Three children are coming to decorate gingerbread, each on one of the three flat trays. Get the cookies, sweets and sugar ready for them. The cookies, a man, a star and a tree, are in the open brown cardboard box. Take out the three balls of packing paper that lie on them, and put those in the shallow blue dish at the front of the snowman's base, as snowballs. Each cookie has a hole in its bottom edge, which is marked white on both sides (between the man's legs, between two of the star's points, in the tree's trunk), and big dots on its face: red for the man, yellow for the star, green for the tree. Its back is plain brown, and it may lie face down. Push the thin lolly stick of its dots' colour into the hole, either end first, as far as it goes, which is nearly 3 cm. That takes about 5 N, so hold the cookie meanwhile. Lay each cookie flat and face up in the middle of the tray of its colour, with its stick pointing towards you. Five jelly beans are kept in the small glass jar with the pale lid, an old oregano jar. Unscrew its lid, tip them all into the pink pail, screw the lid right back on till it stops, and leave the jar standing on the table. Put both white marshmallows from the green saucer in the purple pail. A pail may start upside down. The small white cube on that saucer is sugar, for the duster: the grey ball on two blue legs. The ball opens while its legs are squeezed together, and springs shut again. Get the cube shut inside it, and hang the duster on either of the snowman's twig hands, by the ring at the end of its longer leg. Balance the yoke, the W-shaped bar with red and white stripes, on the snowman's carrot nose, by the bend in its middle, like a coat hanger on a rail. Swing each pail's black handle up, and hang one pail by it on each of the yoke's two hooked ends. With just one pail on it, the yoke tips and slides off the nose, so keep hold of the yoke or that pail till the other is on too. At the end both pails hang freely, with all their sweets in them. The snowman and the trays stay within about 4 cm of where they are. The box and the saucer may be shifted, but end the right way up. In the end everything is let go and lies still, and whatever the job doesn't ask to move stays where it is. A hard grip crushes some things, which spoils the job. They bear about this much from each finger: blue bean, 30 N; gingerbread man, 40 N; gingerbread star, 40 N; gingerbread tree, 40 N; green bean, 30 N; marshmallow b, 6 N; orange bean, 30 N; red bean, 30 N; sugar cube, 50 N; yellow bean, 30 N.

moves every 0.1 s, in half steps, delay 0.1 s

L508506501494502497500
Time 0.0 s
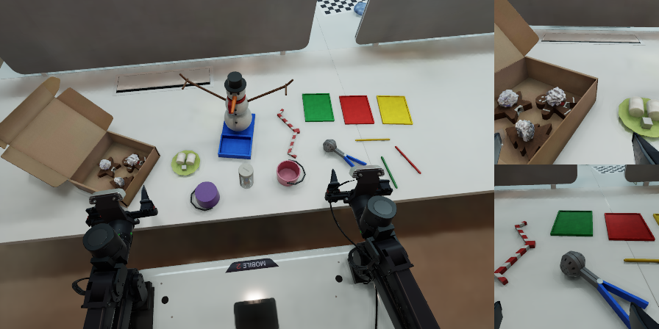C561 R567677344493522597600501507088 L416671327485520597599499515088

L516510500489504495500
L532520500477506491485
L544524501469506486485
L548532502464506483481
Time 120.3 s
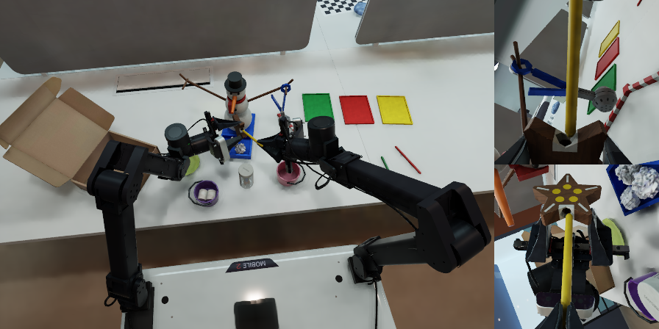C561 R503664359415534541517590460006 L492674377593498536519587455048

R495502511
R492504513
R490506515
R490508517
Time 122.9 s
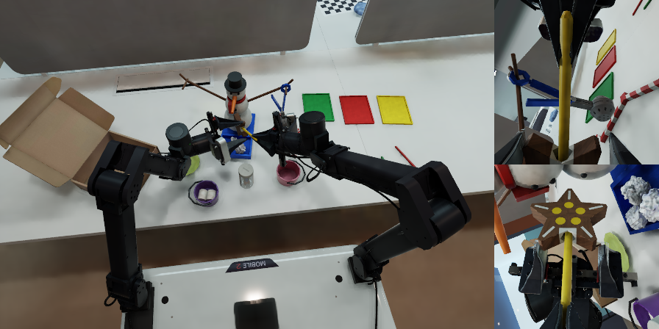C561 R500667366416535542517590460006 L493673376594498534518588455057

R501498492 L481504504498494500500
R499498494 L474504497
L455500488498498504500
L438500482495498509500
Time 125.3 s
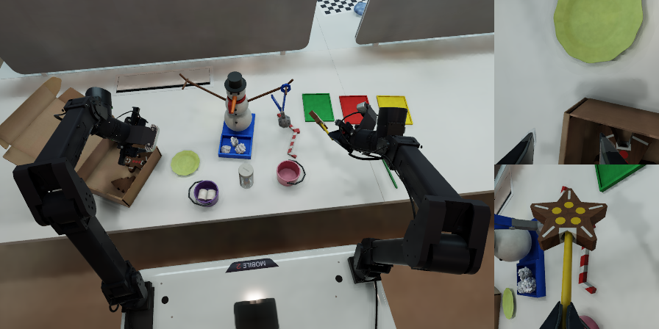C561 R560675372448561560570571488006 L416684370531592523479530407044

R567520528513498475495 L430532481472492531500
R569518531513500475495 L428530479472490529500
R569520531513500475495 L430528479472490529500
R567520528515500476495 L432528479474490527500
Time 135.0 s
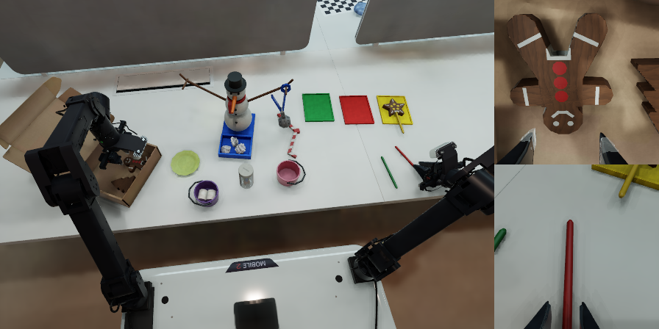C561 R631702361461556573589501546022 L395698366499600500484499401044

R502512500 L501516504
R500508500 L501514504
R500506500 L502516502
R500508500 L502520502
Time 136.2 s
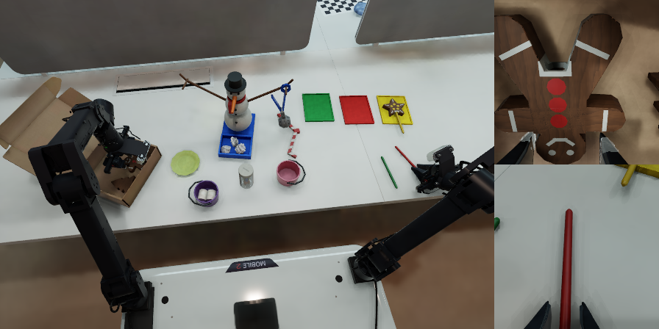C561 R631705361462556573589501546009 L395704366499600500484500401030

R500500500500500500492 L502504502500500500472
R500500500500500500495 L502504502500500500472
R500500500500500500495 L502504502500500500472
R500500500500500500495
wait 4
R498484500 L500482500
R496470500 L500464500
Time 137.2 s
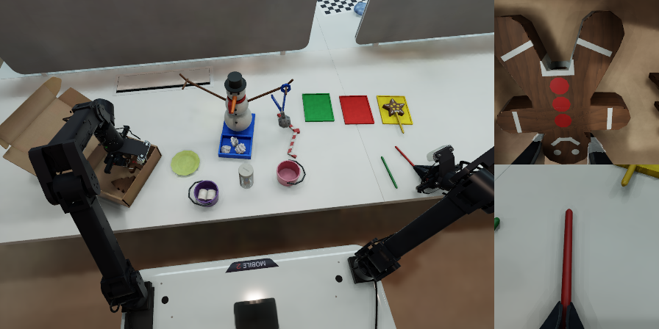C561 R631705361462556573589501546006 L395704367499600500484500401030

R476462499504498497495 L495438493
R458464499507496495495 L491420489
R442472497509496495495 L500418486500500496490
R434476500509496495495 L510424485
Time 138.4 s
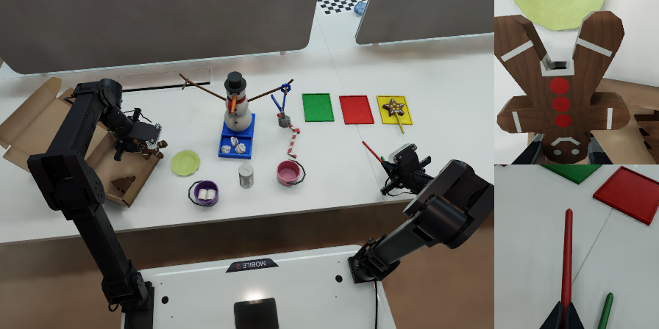C561 R598692357460549578583484553006 L416684368515599507480510403030

R440482499509498491495 L576468501510502481490
R442482499509500491495 L574468501510504481490
R441482501509500493495 L574468503512504485490
R441482501509500493495 L574468503512504487490
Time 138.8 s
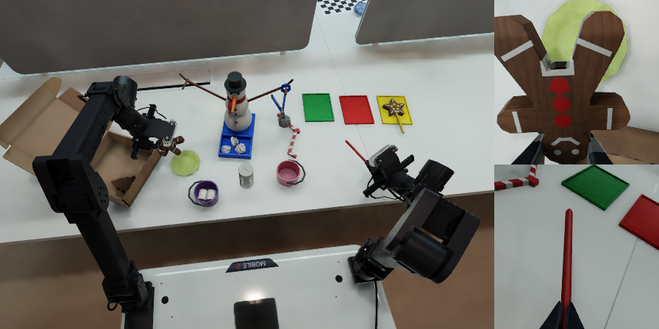C561 R582688356459545579580475555006 L432681369525596512478518404030

R441480501509500491495 L576466503515504492490
R441480501509500491495 L574466503517504494490
R443480503509502493495 L572464505518504498490
R443480503509502493495 L568466506520504502490
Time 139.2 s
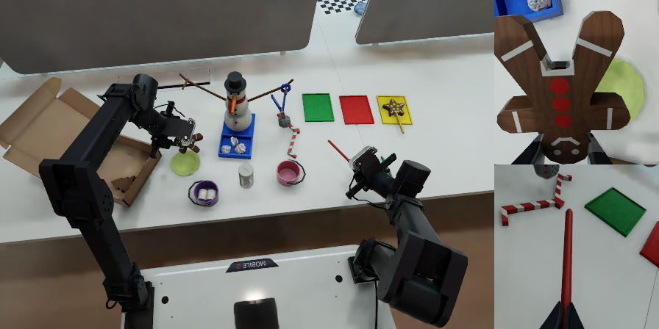C561 R570685355458543580576469557006 L446678370529594518475525407030

R443478503509502493495 L565466508519502506490
R443478501511502493495 L565466508519502506490
R443478501511504493495 L564466508521502507490
R445478503511504493495 L563462510522502505490
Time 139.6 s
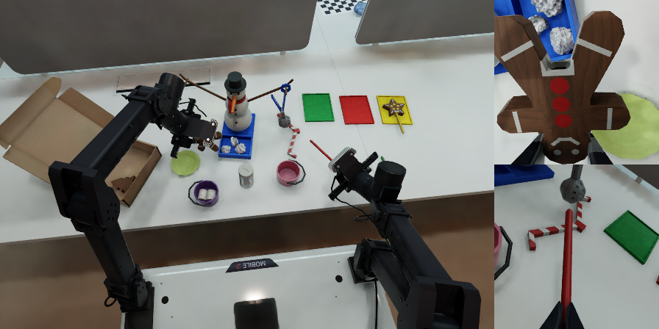C561 R557682353456541580571462559006 L460675371526593526470533411030

R445476505513504494495 L563462512522502505490
R445474505513504494495 L563462512522502505490
R445472505515506496495 L565464512522502505490
R443468507515506496495 L565468512520502504490
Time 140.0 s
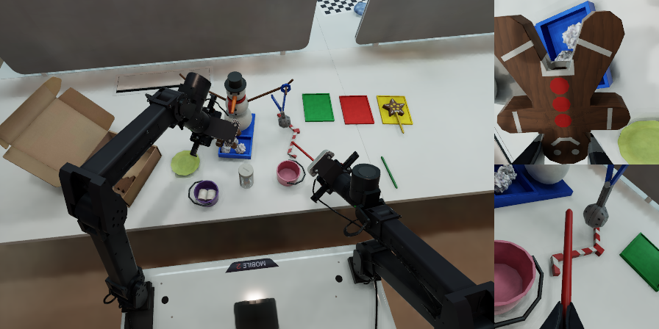C561 R543681352455539580566455560006 L474670372523590536465542416030

R446464509515506496495 L562472518521508507490
R448462510514506498495 L558474523521512509490
R465470510512506499495 L551480530521520511490
R481474510512506501495 L542484531519524510490
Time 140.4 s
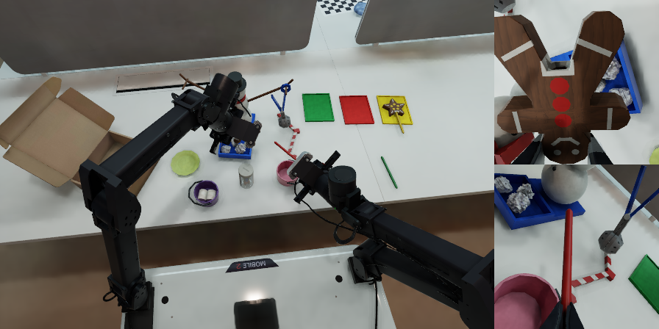C561 R531678351454537581562449559006 L488668374522587544457549424030

R493478511510506503495 L527486526515520508490
R499478510508506503495 L521484523513518506490
R503480510506506503495 L519482523513516506490
R503482510506506503495 L518482520511516505490
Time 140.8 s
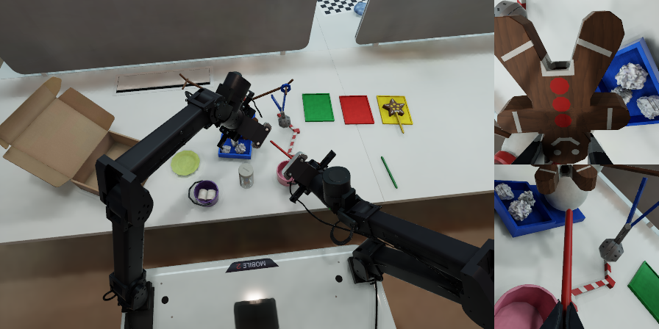C561 R529677351455536582562447558006 L495669379524585547444551435030

R503486508506506503495 L514484516509514505490
R505484509506506503495 L508484513508510503490
R503486506504504502495 L505484509508508503490
R501490504 L507484509508508503490
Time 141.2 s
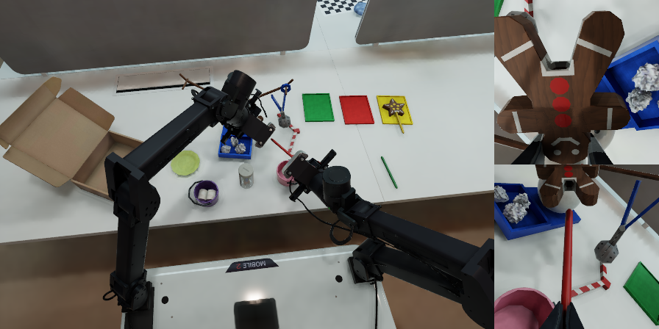C561 R529676352456534583563446556006 L498670381524585547438551440030

R502496502 L509484511508508503490
L508484513508508503490
L501482508506506501490
L498482504
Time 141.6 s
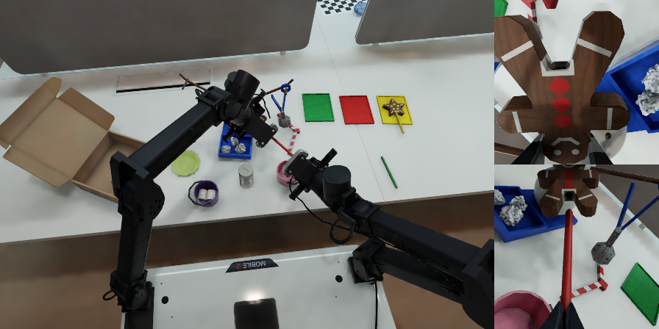C561 R530675352456533583564446555006 L500670382525584548435551444030

L496482503
L496482503
L496482503
L496482503
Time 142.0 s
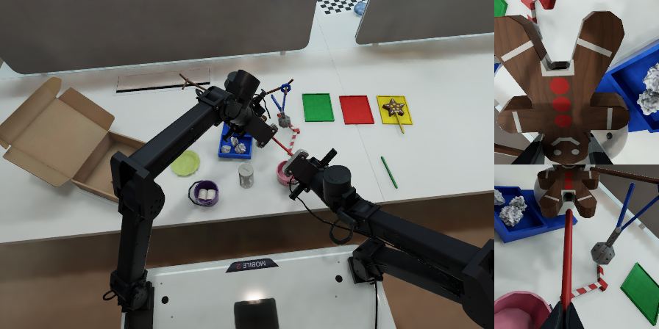C561 R530675352456533584564446555006 L500670382525584548434551445030

L496484503
L496486501
L498488500
L500492500
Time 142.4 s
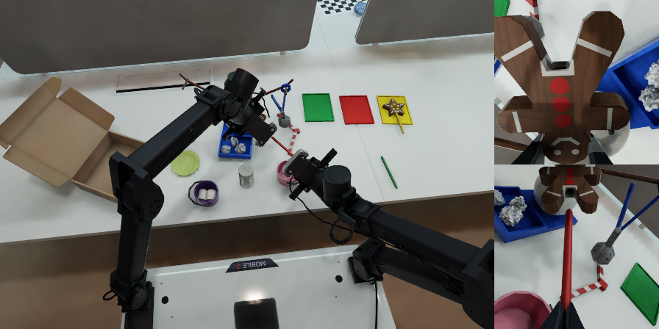C561 R530675352456533584564446555006 L499669383526583549434552446030

hold
hold
hold
hold
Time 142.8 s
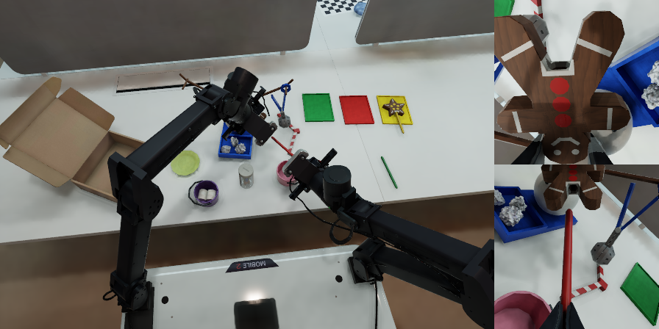C561 R530675352456533584564446555006 L500668383526583549434553446030

R497498508
R492496513
R490494515500498500495
R488494513
R489494511500496498495
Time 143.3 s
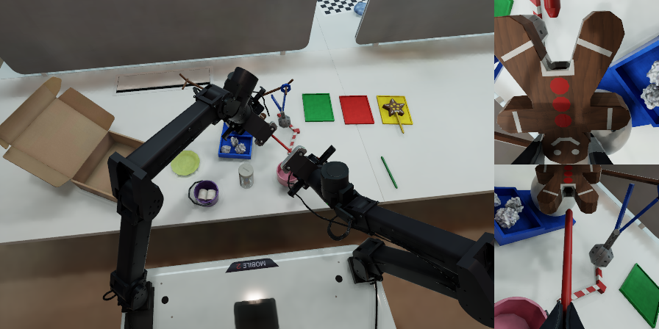C561 R529674355457534584564447555006 L499668383526583549434552446030

R489494511
R491498507
R491500505
R489498507
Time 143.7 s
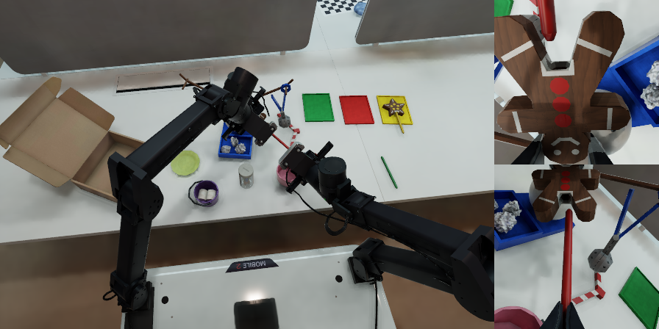C561 R528674357457535583564446555006 L499668383526583549434552446030

R490496503
R494498499
R496500500
hold
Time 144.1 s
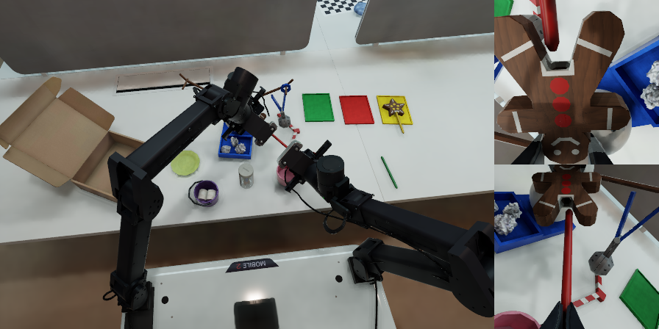C561 R527673357457535583564446556006 L499668383526583549434552446030

hold
R494498497
R495498495
R497500496
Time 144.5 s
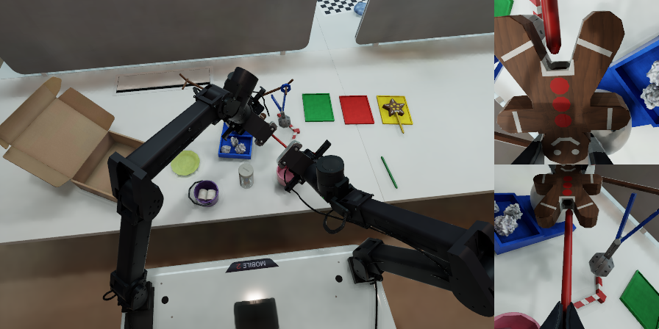C561 R526673357456534583563446556006 L499668383526583549434552446030

hold
R500500500
R498502500
R496500503
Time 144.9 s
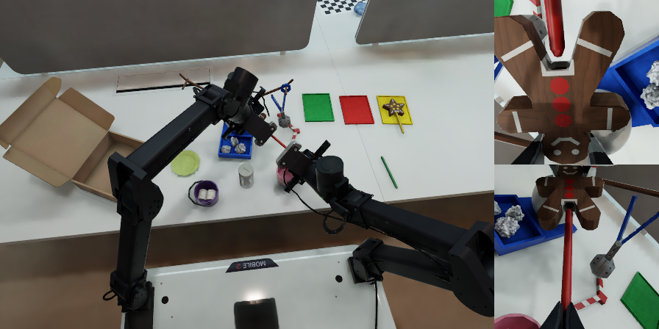C561 R526673357456534583563446556006 L499668383526583549434552446030

R495500505
R493498507
R493498507
R489494509
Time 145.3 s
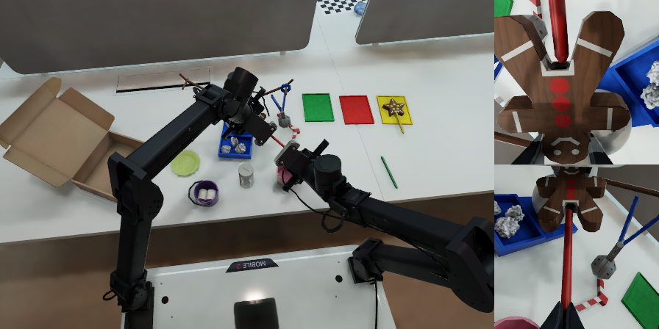C561 R525673358456535583563446556006 L499668383526583549434552446030

R487494510
R484494514
R484496514
R489496511
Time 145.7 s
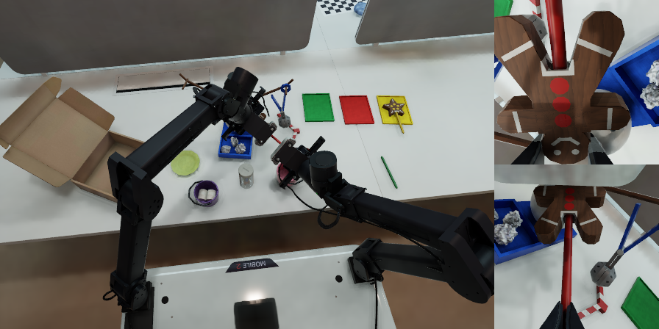C561 R522672360456535583563446556006 L499668383526583549434552446030

R489498509
R487496510 L504500497
R486494512 L509500495
R491496507 L513502492
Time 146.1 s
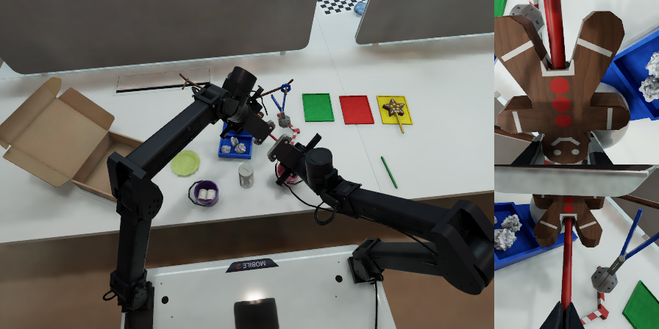C561 R520672362456535583562445556006 L497668384523583551435552445030

R493496505 L515502490496504498490
R491496505 L515502490496504498490
R491496505 L514502488496504498490
R496498501 L507502493
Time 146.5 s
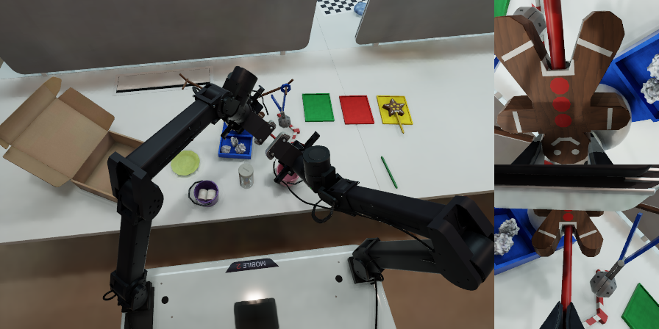C561 R519672363457534583563445555006 L499667383525583550434552446030

hold
hold
R496500500
R496500500
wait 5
R500500498
R502500496
R504500497 L502502498500502500515
R505502495 L502502498500502500515
R505500495 L495490495502500500511
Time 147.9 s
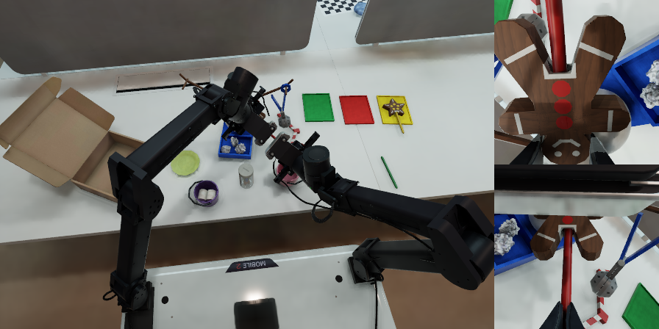C561 R520672363457535583563446556006 L500668382527583548434552446037

R500496498 L478480499503496504500
R500494498 L465468490501494504500
R502496500 L454462480500492504500
R514500500500502504495 L434474482495488505500
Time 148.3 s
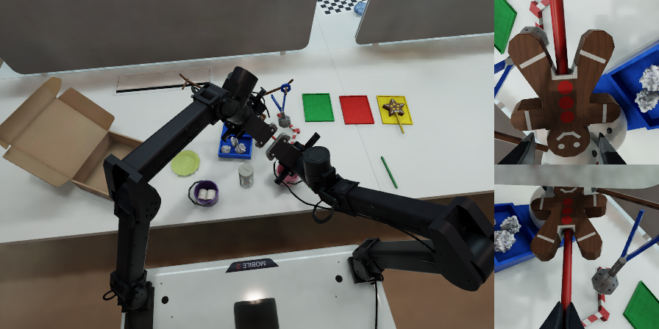C561 R519672362456535583563446556006 L500664376530584544434552446043

R526506501498506504495 L412490493495482511500
R548516504493512507495 L398508497492478513500
R566524504491516509495 L393512499490478513500
R572528503489518511495 L395510499491478511500
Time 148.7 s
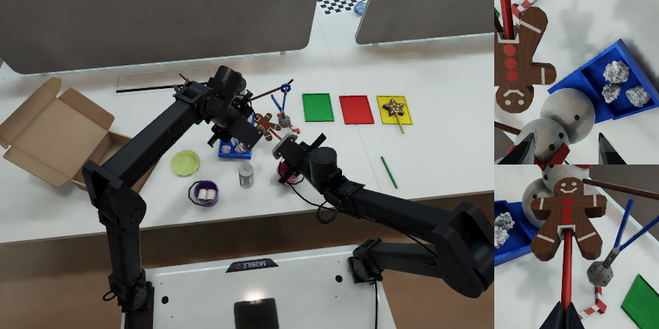C561 R527674363459535584569451554006 L488664371527589537437546437043

R574528503487520510495 L398510495490480513500
R572530507487518510495 L396512495490480513500
R571532509487518510495 L396512493490480513500
R566530516487516510495 L396514493490480515500
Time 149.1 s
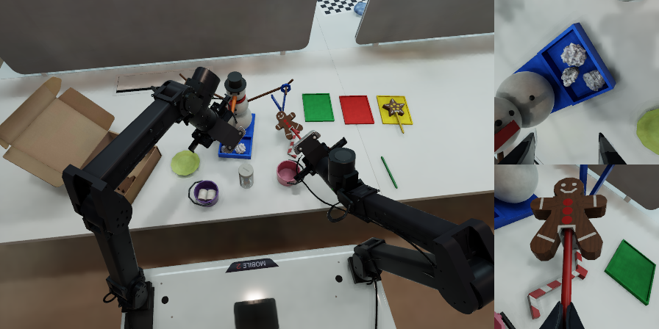C561 R542678365469538587579459546006 L474666367523593529442537428043

R564526524489516511495 L398514491488482515500
R561528532489516511495 L396514491488484515495
R560520540490516513495 L397514489488484515495
R557516541492514513495 L399518487488484513500
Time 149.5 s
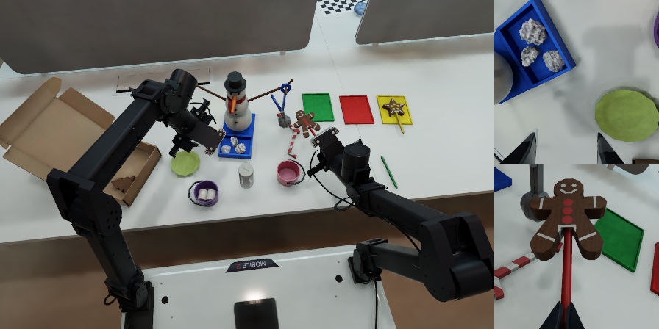C561 R554683371476543587586469539006 L461668363520596521448528420039

R557516541493514511495 L399522485489484511500
R557518541493516511495 L399526485489484509500
R557518541493516511495 L401528486491484507500
R560520540493516511495 L405532484491484505492
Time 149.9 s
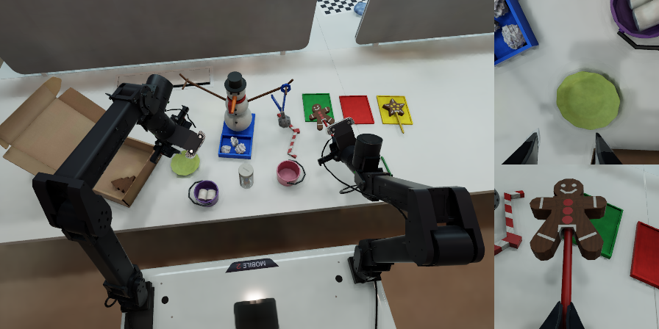C561 R564686379481546587592476532006 L449672359521597513454522414039

R560520540491514511495 L405534486491484505492
R558520539491514511495 L405534486491484505500
R558522537491516511495 L405534486491486505500
R558526535489516511495 L405534482489486505500
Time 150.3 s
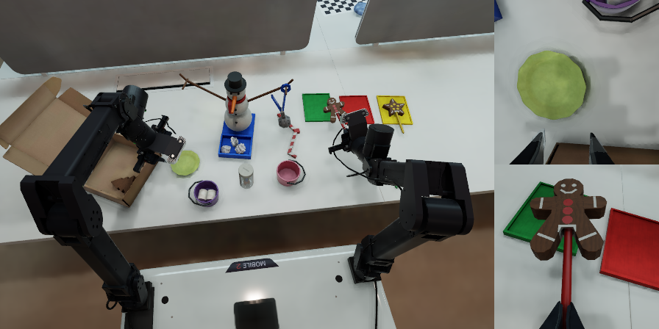C561 R578690388488549586596485522006 L435678354525596507464516408031

R558526535486516512495 L408536480488486502500
R558526535486516512495 L406540476486486502500
R560528536486516512495 L407542472485488504500
R555530531489514511495 L409540473485488504500
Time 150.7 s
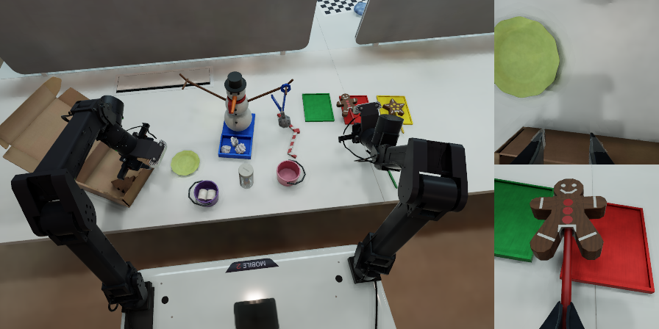C561 R589693397494554584599493512006 L422684351531595503473511404031

R543530524491512509495 L419538474485490504500
R531524514491508507495 L433530476487492506500
R515524506493506505495 L440526476489494507500
R506524501496502503495 L446524477489494507500
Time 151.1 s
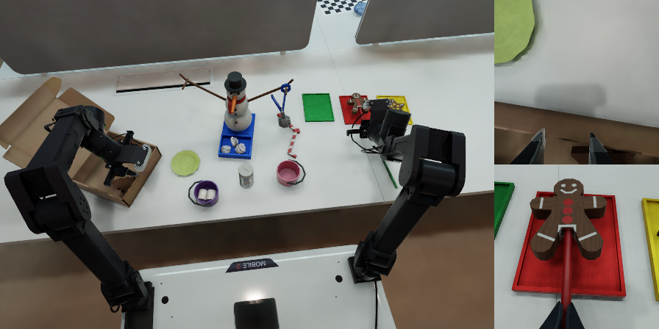C561 R596697401497557582600497506006 L414688349534594500479508403031

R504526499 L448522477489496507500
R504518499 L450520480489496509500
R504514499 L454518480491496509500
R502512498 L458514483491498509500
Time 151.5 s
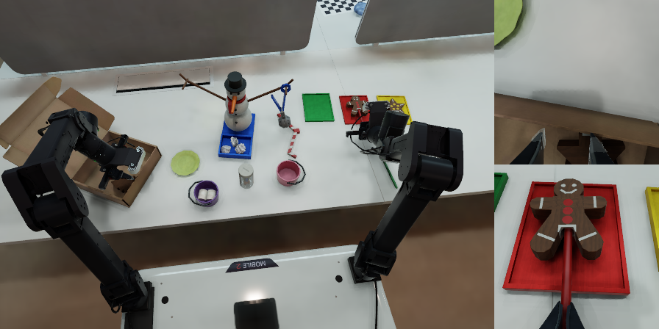C561 R596701402497557582600498506006 L410690347536593498482505402031

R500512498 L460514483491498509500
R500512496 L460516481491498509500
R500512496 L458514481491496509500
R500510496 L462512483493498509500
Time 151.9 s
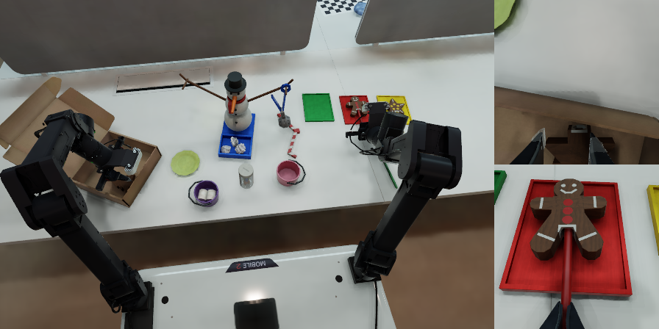C561 R596702402497557582600498506006 L408691347537593497483504401031

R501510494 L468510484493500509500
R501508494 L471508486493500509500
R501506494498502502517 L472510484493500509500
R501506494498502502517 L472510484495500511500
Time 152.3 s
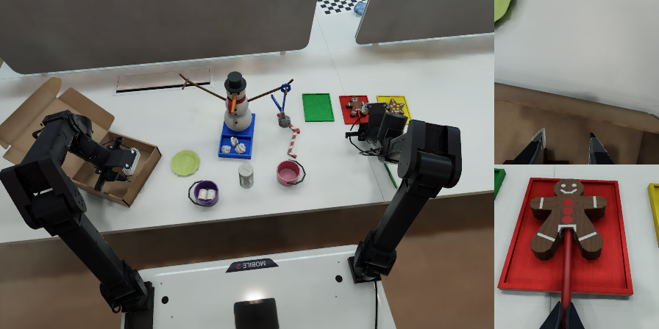C561 R596702402497557582600498505010 L407692346538593497484503401031

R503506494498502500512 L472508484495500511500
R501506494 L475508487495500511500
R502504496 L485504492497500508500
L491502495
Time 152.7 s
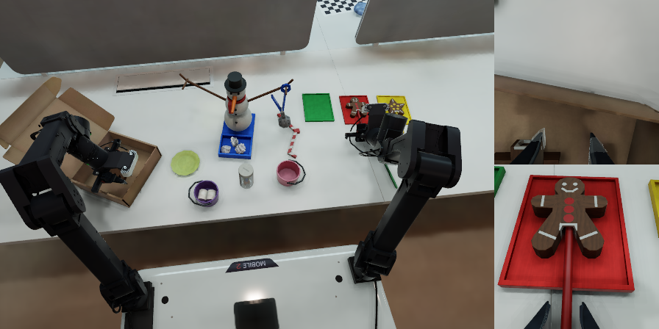C561 R596703401497558582600499505022 L404693345534594495484501401031

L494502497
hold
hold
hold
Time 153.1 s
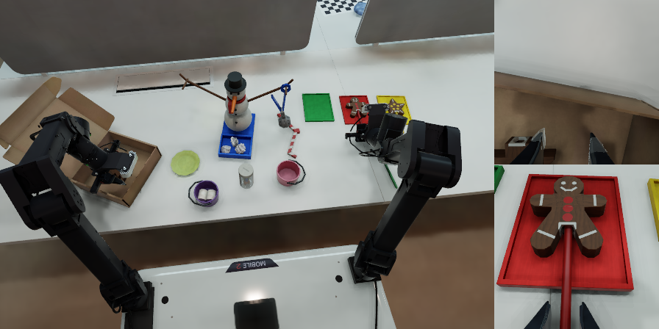C561 R596703401497558582600498505022 L403693344533594495484500401031

hold
R498488500 L494498513501500504500
R500476500 L491498525501500508500
R503460490 L482498548502498518500
R506452481500498500500 L480500562501496524500
R511466461502496502500 L483500552502496520500
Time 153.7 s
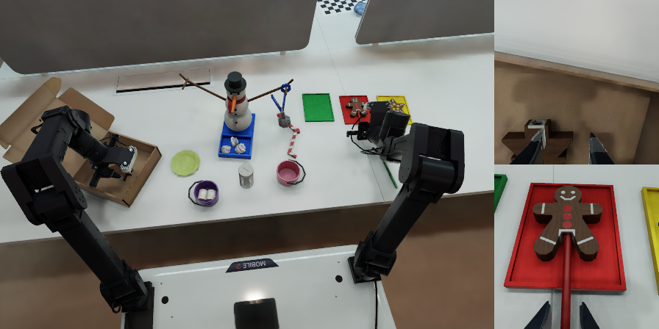C561 R597696400498557582600498504022 L400692352523597496484500401031

R511488443500492502500 L488502535502496514500
R512502433500492502500 L492502515499498508500
R513500431502492500500 L495502507
R514498433504490500500
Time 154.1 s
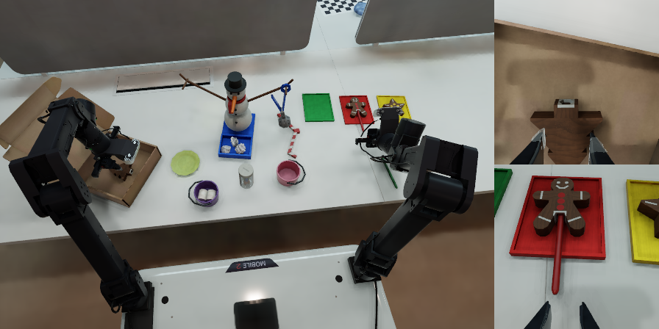C561 R601696387495557582600499506022 L398692357517599498485500401031

R514496433506490501500
R514496433506490501500
R512498433506490501500
R513500431504490500500
